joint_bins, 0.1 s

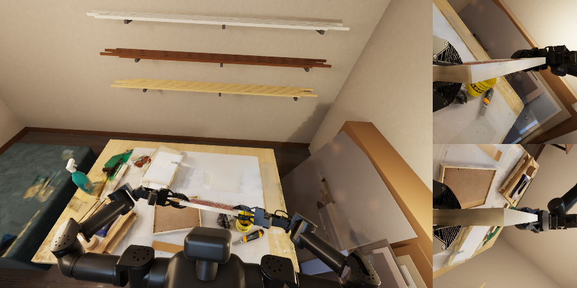R joints -68 -99 90 -132 -33 -29 23, 321 -124 292, 29 93 -24, 82 -10 57, 19. L joints -62 87 -70 -117 40 -30 -51, 346 140 306, 1 -92 -39, -79 23 -57, 19. Camera -122 -14 1241, 70 1 -71, 5 -100 4

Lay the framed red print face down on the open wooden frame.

129 132 133 133 157 120 102 0 129 132 127 129 106 113 148 0
